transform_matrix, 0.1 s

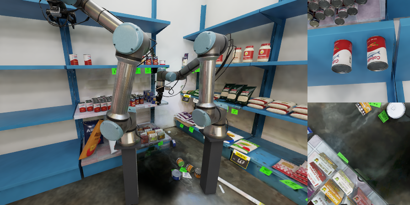R 378 37 471, 9 6 -99, -89 45 -6, 42. L 199 656 1051, 84 14 -53, -17 99 0, 66. Camera -771 231 794, 96 -12 -26, -13 -99 -1
right matrix: -0.444 -0.892 0.092 0.378 -0.891 0.450 0.059 0.037 -0.094 -0.056 -0.994 0.471; gripper: 0.042
left matrix: -0.521 -0.168 0.837 0.199 -0.090 0.986 0.142 0.656 -0.849 -0.001 -0.528 1.051; gripper: 0.066

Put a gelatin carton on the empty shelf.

right matrix: -0.377 -0.924 0.058 0.401 -0.917 0.381 0.113 0.052 -0.127 -0.011 -0.992 0.440
left matrix: -0.520 -0.168 0.838 0.199 -0.090 0.986 0.142 0.656 -0.849 -0.001 -0.528 1.051
